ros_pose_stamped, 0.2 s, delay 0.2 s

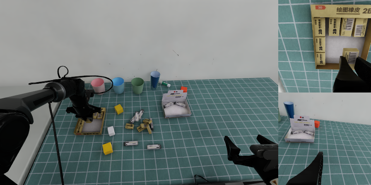R 177 -318 177, 93 -10 -35, -5 -99 15, 100. L 338 277 71, 0 1 -100, -3 -100 -1, 20. Camera 25 49 603, 66 -3 -75, -3 -100 1
right_pose: {position: {x: 0.1769, y: -0.3183, z: 0.1772}, orientation: {x: 0.821, y: 0.022, z: 0.565, w: 0.075}}
right_gripper: {position: 0.0998}
left_pose: {position: {x: 0.3378, y: 0.2773, z: 0.0710}, orientation: {x: -1.000, y: 0.013, z: -0.001, w: 0.007}}
left_gripper: {position: 0.0204}

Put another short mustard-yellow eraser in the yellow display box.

right_pose: {position: {x: 0.1770, y: -0.3184, z: 0.1775}, orientation: {x: 0.821, y: 0.022, z: 0.565, w: 0.075}}
left_pose: {position: {x: 0.3433, y: 0.2944, z: 0.0597}, orientation: {x: -1.000, y: 0.006, z: -0.003, w: 0.003}}
left_gripper: {position: 0.0143}
